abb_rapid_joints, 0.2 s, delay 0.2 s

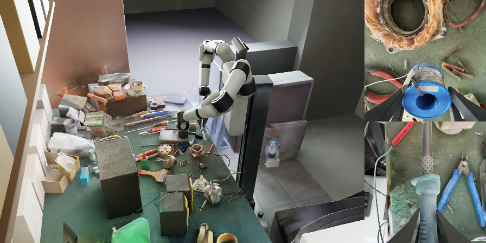R joints -53 68 -113 -118 4 -7 2, 169 -73 52, 14 71 -69, 98 0 20, 17. L joints -71 51 -95 -105 -50 -34 -45, 311 149 71, -1 0 -100, 9 100 0, 48. Camera 461 1584 1244, -8 -82 -56, -99 10 0
T_ROB_R: MoveAbsJ [-53.1,68.1,-113.5,-117.6,4.1,-6.5,1.9], vmax, fine, tool0;
T_ROB_R: g_MoveTo 16.7;
T_ROB_L: MoveAbsJ [-71.1,51.2,-95.0,-104.6,-50.5,-33.5,-44.6], vmax, fine, tool0;
T_ROB_L: g_MoveTo 47.8;

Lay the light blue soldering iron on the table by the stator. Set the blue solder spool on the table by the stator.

T_ROB_R: MoveAbsJ [-52.7,68.2,-113.6,-117.4,3.7,-6.9,1.2], vmax, fine, tool0;
T_ROB_R: g_MoveTo 0.0;
T_ROB_L: g_MoveTo 4.4;
